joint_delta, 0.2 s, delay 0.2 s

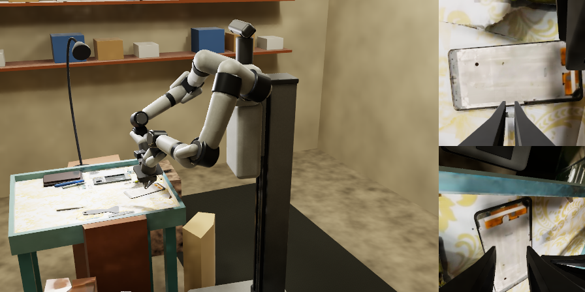R joints -17 62 -36 -105 -104 -67 9, 354 -207 52, -13 48 -87, -23 84 50, 28. L joints -23 12 -66 -100 13 64 -13, 387 -134 41, 11 -41 -91, -96 -27 0, 8. Torso joints 652. Base. Camera 506 1544 812, -23 -91 -34, -97 24 0

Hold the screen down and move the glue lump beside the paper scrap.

R463481523534510488434550 L498614497407518491504493 B500500500
